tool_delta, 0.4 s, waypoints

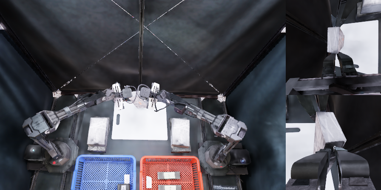R 24 1028 531, -62 67 40, 23 -34 91, 0. L -68 1062 532, 57 74 35, 19 29 -94, 0. Camera 1255, 2 89 46, 100 -3 0

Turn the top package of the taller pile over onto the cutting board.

R451471508500498497500 L524537528503506506501
